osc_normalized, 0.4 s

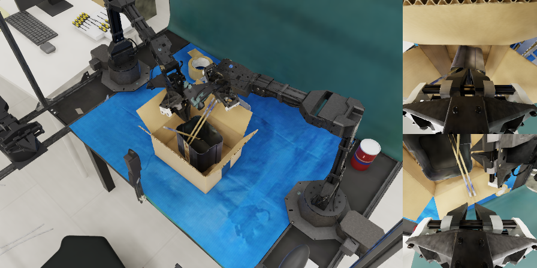R 25 -25 239, 28 29 -92, 24 90 36, 14. L -65 50 143, -4 -33 -94, 100 2 -5, 0. Camera -617 -523 1074, 46 41 -79, 67 -74 0

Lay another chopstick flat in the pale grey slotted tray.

[-0.236, 0.011, -0.191, -0.085, -0.284, 0.464, 0.45, -0.003, -0.002, 0.001, 0.000, 0.000, 0.000, 1.00]
